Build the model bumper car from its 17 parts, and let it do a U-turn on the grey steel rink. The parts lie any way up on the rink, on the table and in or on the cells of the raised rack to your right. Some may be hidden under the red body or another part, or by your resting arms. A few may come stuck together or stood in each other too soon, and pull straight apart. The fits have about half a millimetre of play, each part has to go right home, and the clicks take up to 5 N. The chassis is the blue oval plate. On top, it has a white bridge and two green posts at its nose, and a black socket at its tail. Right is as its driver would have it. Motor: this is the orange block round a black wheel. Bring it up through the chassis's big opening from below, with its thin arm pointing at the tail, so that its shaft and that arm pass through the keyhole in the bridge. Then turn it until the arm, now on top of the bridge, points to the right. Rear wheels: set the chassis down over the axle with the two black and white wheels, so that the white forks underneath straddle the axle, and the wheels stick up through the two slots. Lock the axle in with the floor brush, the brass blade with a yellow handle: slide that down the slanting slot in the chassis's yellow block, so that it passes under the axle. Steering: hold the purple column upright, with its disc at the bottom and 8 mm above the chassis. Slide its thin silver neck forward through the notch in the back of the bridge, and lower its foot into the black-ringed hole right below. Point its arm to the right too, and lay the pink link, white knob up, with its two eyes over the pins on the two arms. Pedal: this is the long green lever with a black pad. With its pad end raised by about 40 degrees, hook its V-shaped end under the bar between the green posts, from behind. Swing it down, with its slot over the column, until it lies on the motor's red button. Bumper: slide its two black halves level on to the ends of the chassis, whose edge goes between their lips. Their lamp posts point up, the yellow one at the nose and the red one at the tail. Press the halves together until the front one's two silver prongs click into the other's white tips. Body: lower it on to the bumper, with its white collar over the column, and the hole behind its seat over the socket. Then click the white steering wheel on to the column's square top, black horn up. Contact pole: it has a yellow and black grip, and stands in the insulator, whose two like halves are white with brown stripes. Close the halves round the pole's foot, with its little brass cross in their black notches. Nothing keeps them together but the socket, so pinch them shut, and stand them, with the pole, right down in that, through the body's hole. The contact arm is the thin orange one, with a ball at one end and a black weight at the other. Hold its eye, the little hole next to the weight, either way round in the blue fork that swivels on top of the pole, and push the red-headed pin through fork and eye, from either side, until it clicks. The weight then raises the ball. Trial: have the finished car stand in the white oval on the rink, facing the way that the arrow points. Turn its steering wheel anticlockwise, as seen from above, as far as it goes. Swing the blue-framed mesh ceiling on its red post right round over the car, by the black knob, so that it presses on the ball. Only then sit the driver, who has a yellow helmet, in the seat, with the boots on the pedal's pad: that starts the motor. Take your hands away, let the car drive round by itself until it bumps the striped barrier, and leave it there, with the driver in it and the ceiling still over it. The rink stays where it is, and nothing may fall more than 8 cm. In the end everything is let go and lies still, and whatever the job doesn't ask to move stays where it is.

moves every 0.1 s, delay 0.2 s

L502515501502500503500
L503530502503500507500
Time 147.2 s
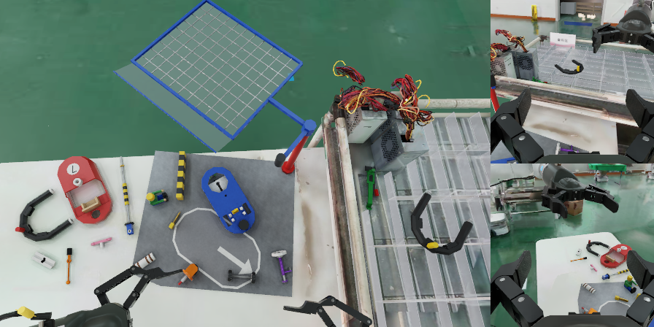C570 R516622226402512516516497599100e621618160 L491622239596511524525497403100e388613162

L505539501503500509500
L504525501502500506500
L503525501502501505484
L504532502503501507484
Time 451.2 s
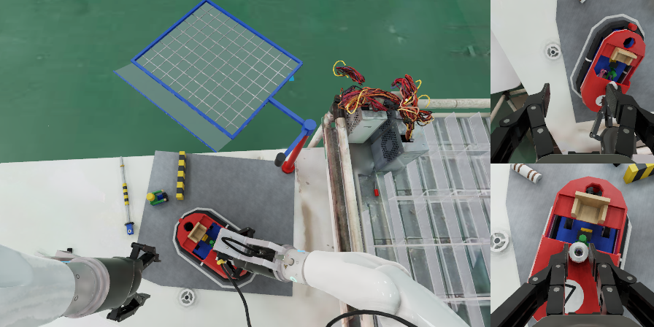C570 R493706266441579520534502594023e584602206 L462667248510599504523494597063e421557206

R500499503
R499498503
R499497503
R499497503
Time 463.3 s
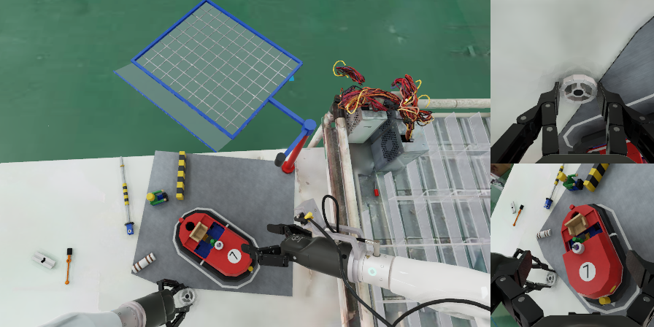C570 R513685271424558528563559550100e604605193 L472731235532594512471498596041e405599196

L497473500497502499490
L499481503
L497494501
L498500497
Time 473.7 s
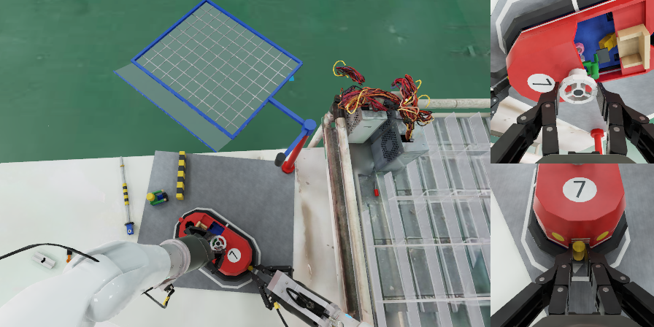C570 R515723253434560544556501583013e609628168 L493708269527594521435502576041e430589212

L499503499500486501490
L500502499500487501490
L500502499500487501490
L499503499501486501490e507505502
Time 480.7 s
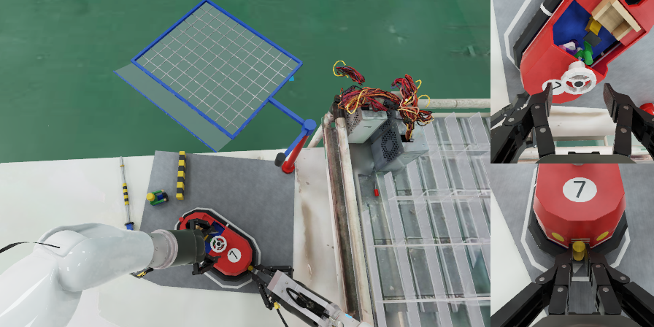C570 R515723253434560544556501583013e610628168 L493705268536592512487492599057e431593212

L501505502
L500504502
L500504502
L501504502
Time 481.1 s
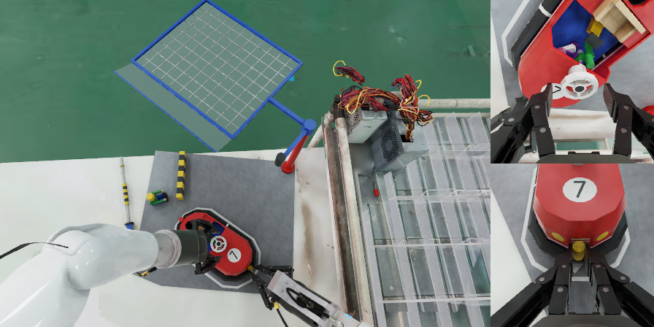C570 R515723253434560544556501583013e610628168 L494707268536593512487492599057e433594212

L501504502
L501503502501500500460
L500501501501500500460
L499500501500500500460
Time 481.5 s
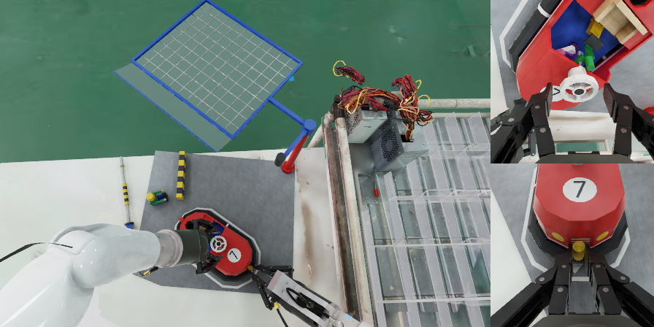C570 R515723253434560544556501583013e609628168 L494708268536592512487492599047e433595212

L498501501500499500460
L499500500500499500460
L498501500500500500460
L498501501
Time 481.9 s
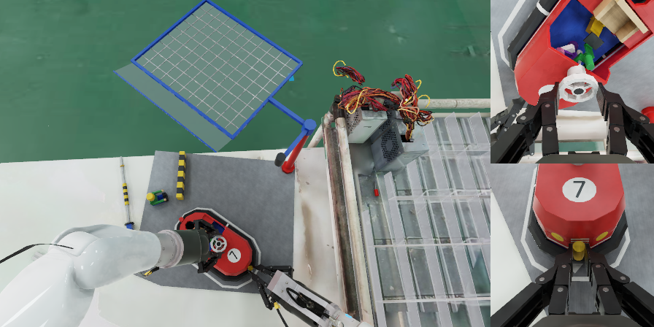C570 R515723253434560544556501583013e609628168 L495708268537592513486492599041e433595212

hold
hold
hold
hold
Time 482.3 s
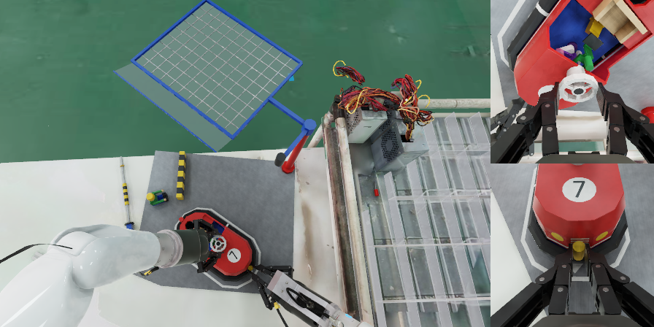C570 R515723253434560544556501583013e609628168 L494708269537592513486492599041e432595211

L499500500500493500490
L499500500500486500490
L497500501501485501490
L498500501501484501490
L498500501501485501490
L498500500501485501490
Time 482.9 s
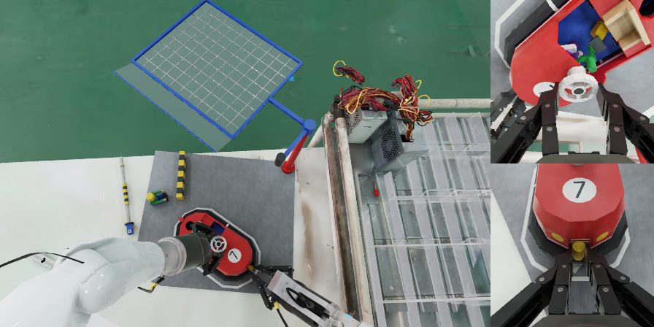C570 R515723253434560544556501583013e609628168 L494708269532592520462493592041e428594211

L498500501501485501490
L499500501501485501490
L499500500501485501490
L500500500501486501490
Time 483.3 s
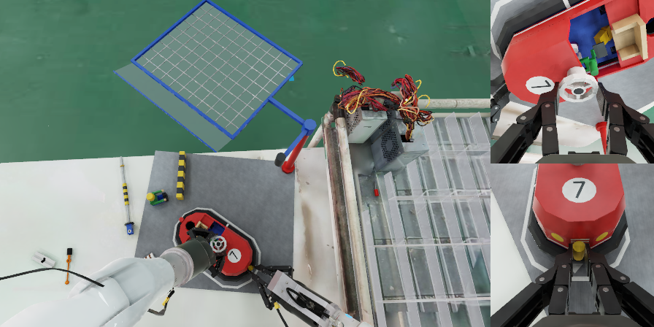C570 R515723253434560544556501583013e609628168 L494708269526592528440493580041e427591211

L500500500501485501490e508505502
L500500500500485501490e510507502
L500500499500485500490
L500500499500484500490
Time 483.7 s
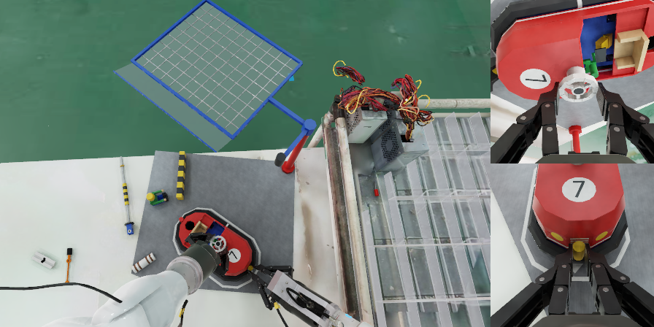C570 R515723253434560544556501583013e609628168 L494708269518592533423492563041e431592212

L501500499501484501490
L501500500501484501490
L502500499500492501490
L502500499
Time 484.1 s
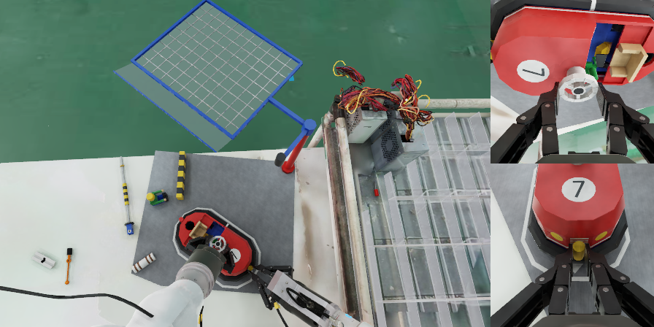C570 R515723253434560544556501583013e609628168 L493708270509592538409492541041e436593213

hold
hold
hold
hold
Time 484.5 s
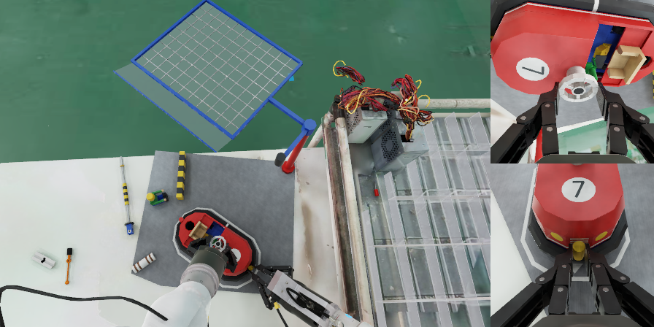C570 R515723253434560544556501583013e609628168 L493708270508592537409492540041e438594213

hold
R500500499500500500514 L501500499500500500514
R500500499500500500510 L501500499500500500512
R500500500500500500507 L501500499500501500510
R502502501
R502502501
L498500501
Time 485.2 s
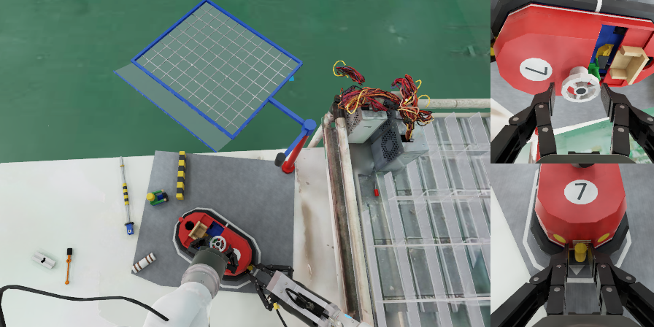C570 R514722253434560544556501583021e610628168 L494708269508592537409492540052e438593213

L498500501
R506496497 L498494498
R511492494 L497487496499500500500
R519488491 L496478493495501498500
R524485488 L496472491492501496500
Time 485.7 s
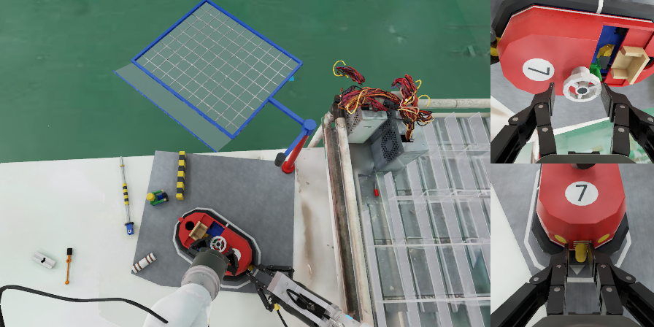C570 R516720252433560544556501583021e612626167 L494706268509593536409492541052e437591213

R517491492 L482479495494491498500
R508499497 L471490498497483500500
L464498496497483502500
R502501500 L461498497497484503500
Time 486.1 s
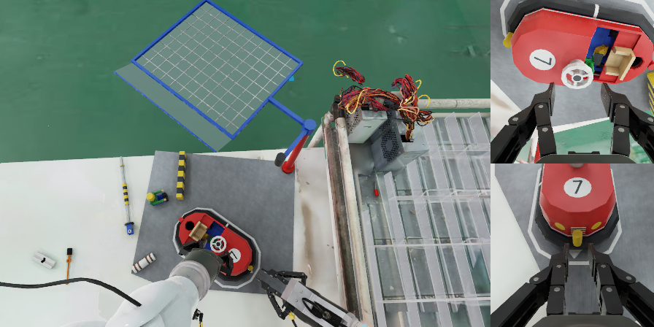C570 R521716249433560544556501583021e616622164 L488699265508595529405499532052e433585214

R503502500 L473498500498489502500
R503502500 L473500500499490502500e491504497
R503502500 L467502498499487502500e488505496
R502501500 L466503498499488502500
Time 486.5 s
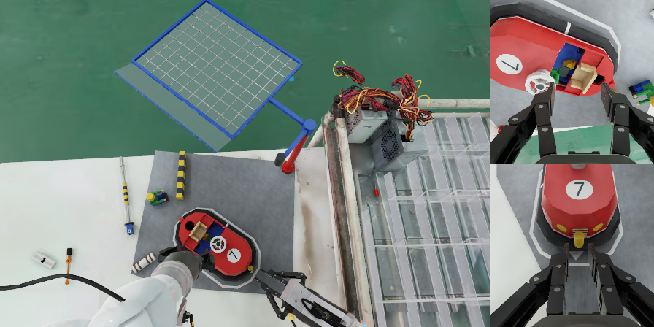C570 R521716249433560544556501583021e616622164 L477698264501596527401497514052e431584213

R502501500 L467502498500489501500
R502501500 L463503498500488502500
L460504497500488502500
L461504497500488502500
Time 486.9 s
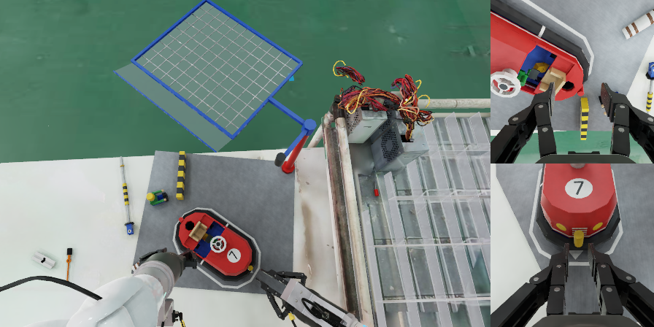C570 R521716249434560544556501583021e617622164 L464699263495597525400495497052e426585211

L459505497500488502500
L460505497500488502500
L474503499500493502500
L474504499500493502500
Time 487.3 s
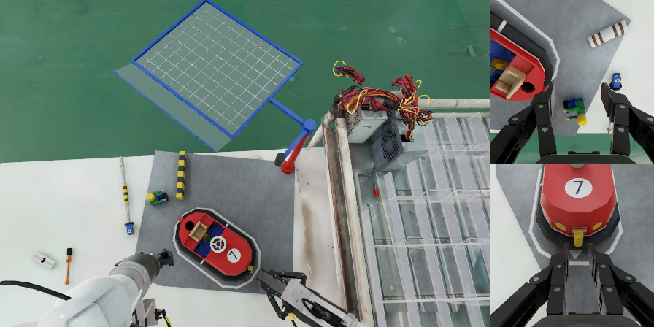C570 R521716249434560544556501583021e617622164 L449701261489597524402494480052e420586209

L467505498501491502500
L458506497501488502500
L460506497502489502495
L461507498502489502495
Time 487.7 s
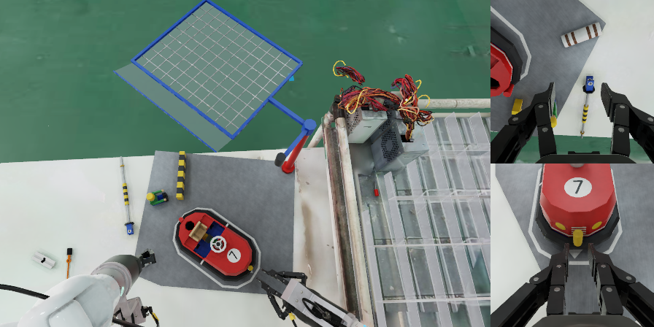C570 R521716249434560544556501583021e617622164 L437703260484596522405492469052e416587206

L460507496502489502500
L460507497503489502500
L460508497503489503500
L462508496503489502500
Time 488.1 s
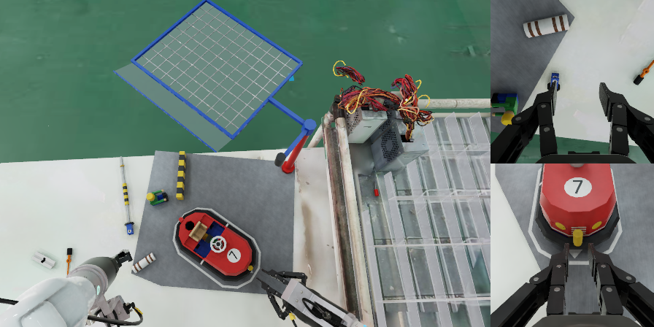C570 R521716249434560544556501583021e617622164 L422706259479595523412491453048e410589202

L462508497504489502500
L459508497504489503500
L461509497504489503500
L461509497504488502500
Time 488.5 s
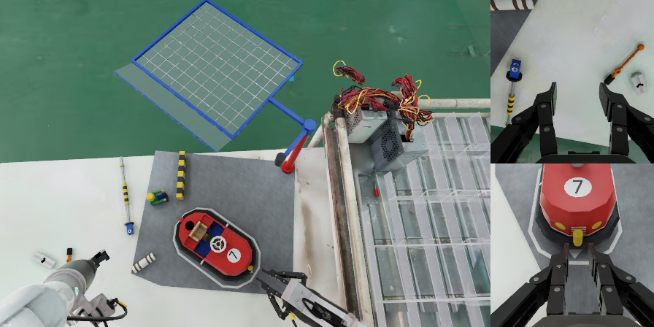C570 R521716249434560544556501583021e617622164 L408710258473593523421492440048e405591198

L460509496503488502500
L463508497503488503500
L465509498504487503500
L465511497504487503500
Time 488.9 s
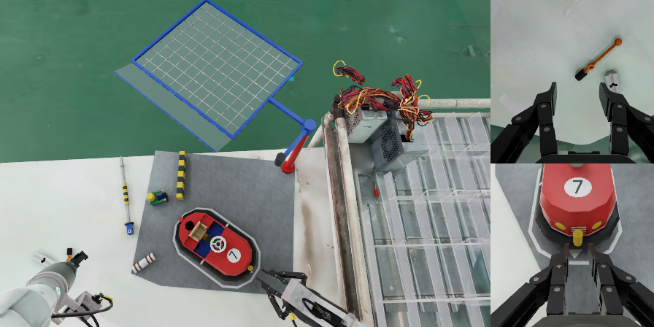C570 R521716249434560544556501583021e617622164 L393713257466591522433493426048e402595195

L472508498503490502500
L476507499504491502500
L479508500504490502500
L480508498503491502500
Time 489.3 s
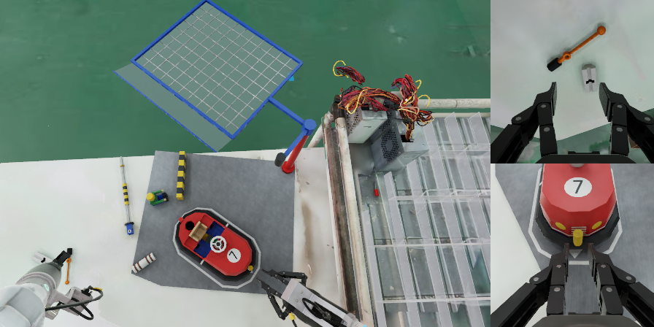C570 R521716249434560544556501583021e617622164 L383717256460589521446496416048e402598194

L486505501503493502500
L492503501502497501500
L494504501
L493505502501498501500
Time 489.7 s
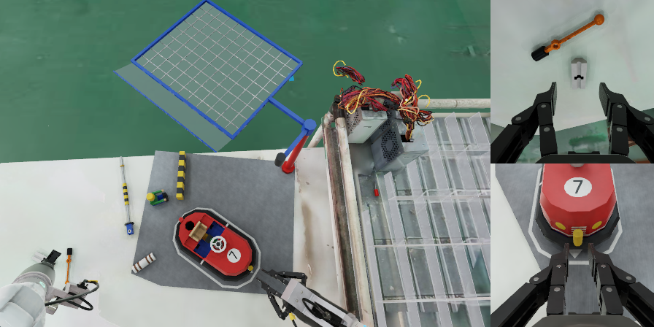C570 R521716249434560544556501583021e617622164 L377720255457588520454498411048e403601194

L492505501
L496505502
L495505502501499500500
L493505502
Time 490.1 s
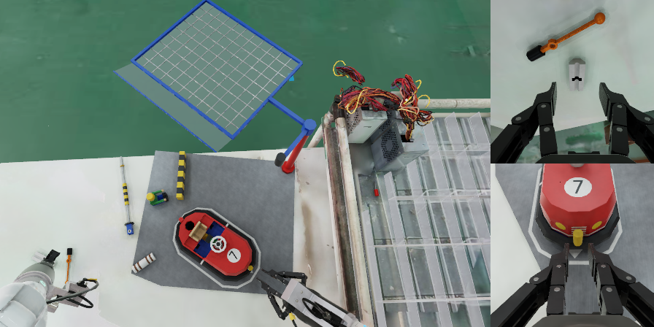C570 R521716249434560544556501583021e617622164 L375722255456588520456498410048e404602194

L495504502
L498501501
hold
hold
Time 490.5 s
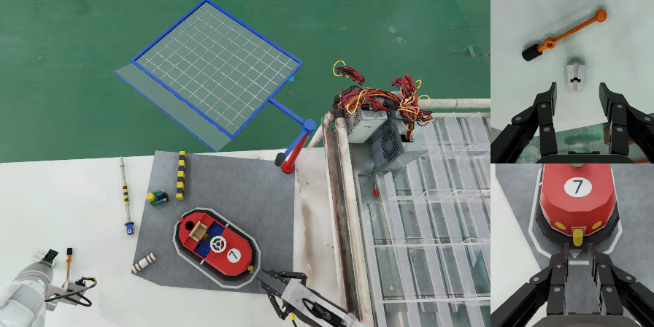C570 R521716249434560544556501583021e617622164 L373724256456587520457499410048e404603194

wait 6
L494508503500499502488
L487516507501498503488
L489520507500499502491
L490518505
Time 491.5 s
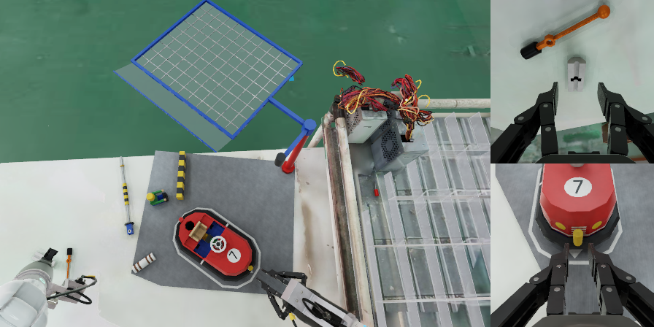C570 R521716249434560544556501583021e617622164 L370726257454586520458499409038e407605194

L496512503
L499507501
L499505501
L499505501
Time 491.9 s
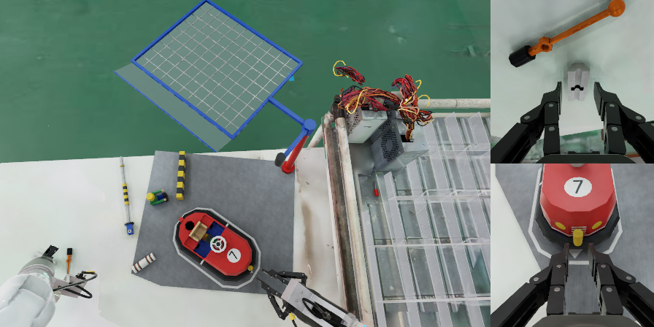C570 R521716249434560544556501583021e617622164 L367731259453586520458498409036e411610196

L500503500500500499464
L502502500500500499464
L500502497500500500476
L500502497500500500480
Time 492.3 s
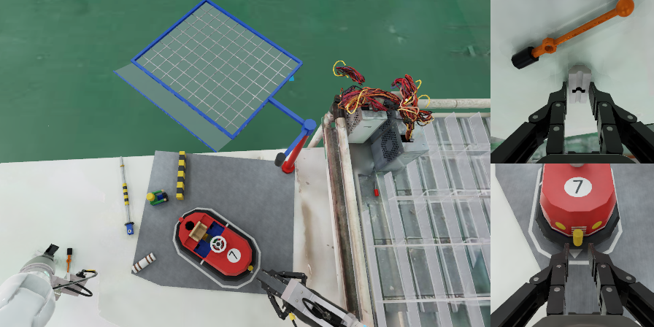C570 R521716249434560544556501583021e617622164 L367732260453586520458498409021e412610196

L499502497499500500479
L499502497499500500479
L500496497
L501491497
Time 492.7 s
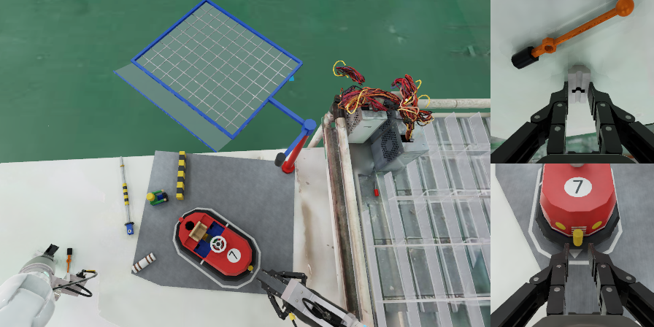C570 R521716249434560544556501583021e617622164 L367732260453586520458498409021e411609196

L498479499
L496471499
L496480499
L496494499
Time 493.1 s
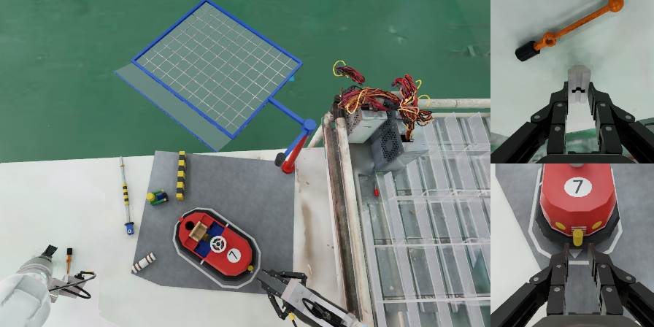C570 R521716249434560544556501583021e617622164 L368725259453586520458498409021e408607195

L498500498
L498500499
hold
hold
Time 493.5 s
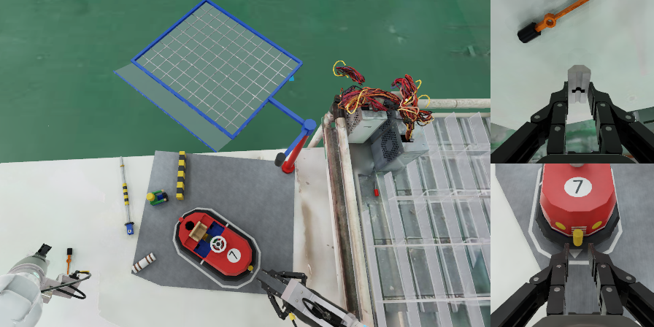C570 R521716249434560544556501583021e617622164 L367723259453586520458498409021e405604194

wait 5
L510500499502508501490
L520499498503515503490
L520498502502519504490
L516495511502519505490
L514492524503518505490
L514491530503518504490
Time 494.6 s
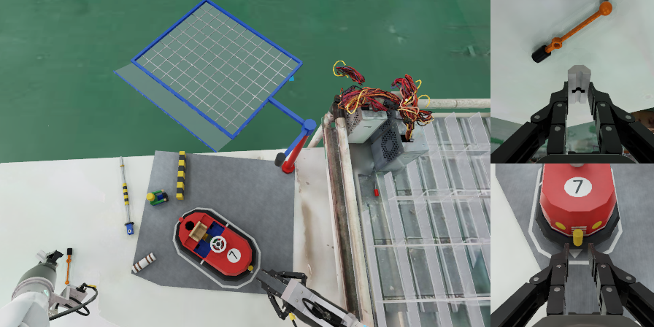C570 R521716249434560544556501583021e617622164 L375722261455583534438499422021e401604190

L507493521502511502490
L509493519502511502490
L515492525502516504490
L521491528502519504490
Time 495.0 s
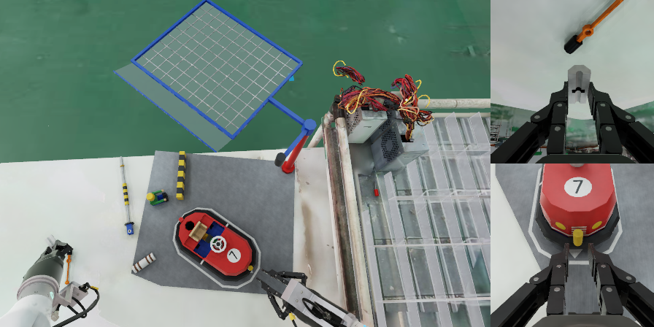C570 R521716249434560544556501583021e617622164 L380720270460580545424498435021e399603188

L522492526502518504490
L524492523501518503490
L527493520501519503490
L528494517501518503490
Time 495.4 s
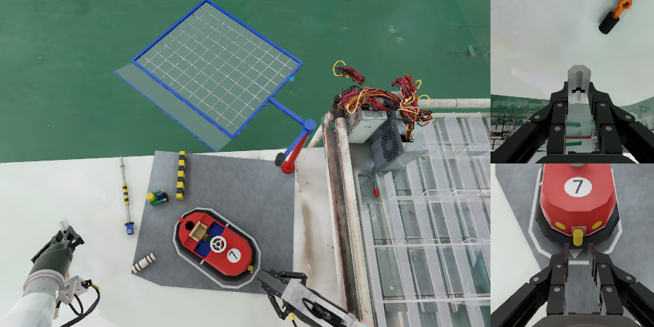C570 R521716249434560544556501583021e617622164 L389717280469577556409494458021e398602188

L529496513500518504490
L531497510500518503490
L532497508501519503490e495500493
L532499503500519503490e494501492
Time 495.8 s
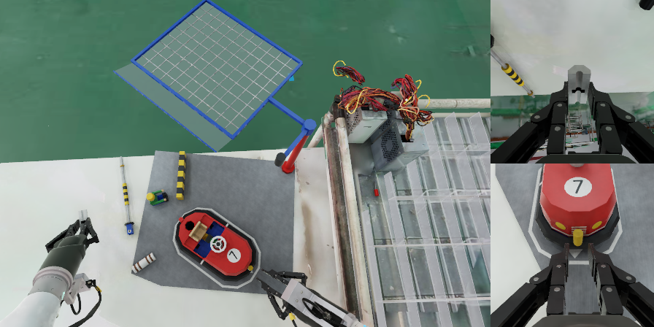C570 R521716249434560544556501583021e617622164 L402716286481576563402489483021e397601187

L533501500499518502490
L534501496499518501490
L534502493499518502490
L533503489498518502490
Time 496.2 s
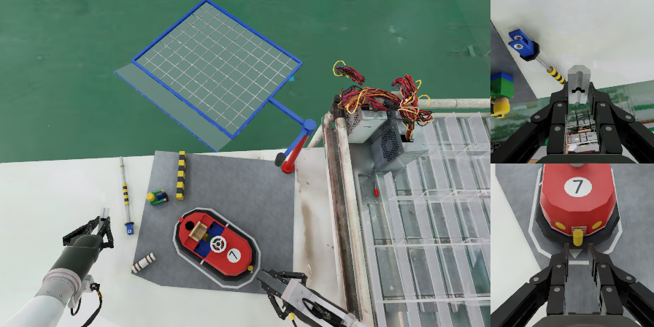C570 R521716249434560544556501583021e617622164 L415716286496576565402486511021e395600185

L535503488498519501490
L532503484498518500490e495496494
L529504481498517501490e495497495
L517503487498508499490
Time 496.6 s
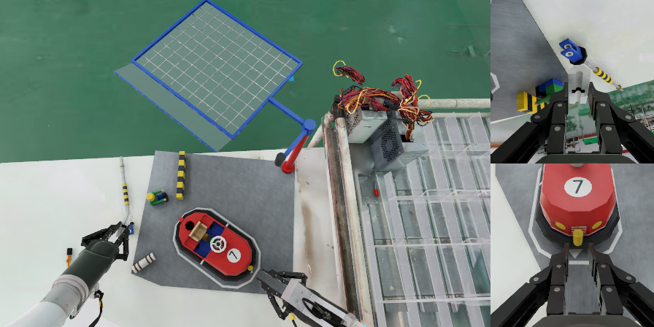C570 R521716249434560544556501583021e617622164 L430718280512578562409483539021e394597185

L519503485498510499490
L524504480498514500490
L518503483498511500490
L517503481498510500490
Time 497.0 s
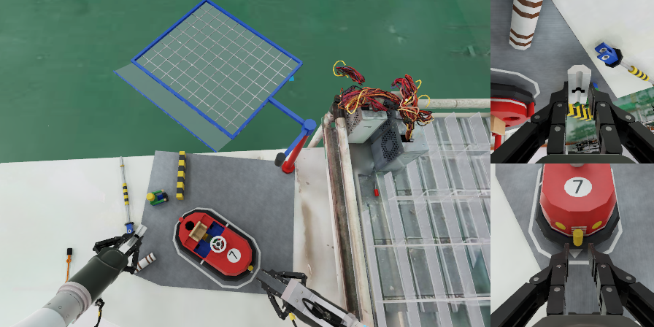C570 R521716249434560544556501583021e617622164 L438720272522580556417485554021e393595185

L521503477498513500490
L520504478498512500490
L517503478498511500490
L519503473498513500490
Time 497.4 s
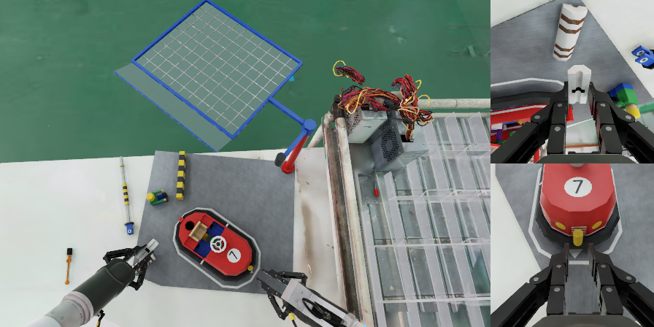C570 R521716249434560544556501583021e617622164 L445722264530581550427487567021e393592186

L518503472498513499490
L517502471498512499490
L514503470497512500490
L515503467497512500490
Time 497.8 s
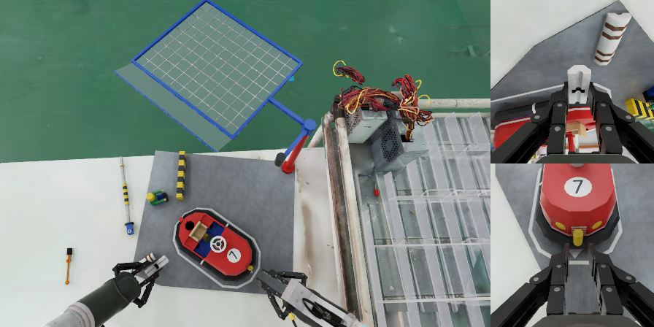C570 R521716249434560544556501583021e617622164 L452723253539582541439489579022e394590187

L518502468497513499490
L518501466496513499490
L515501470497513499490
L520501480497513500490
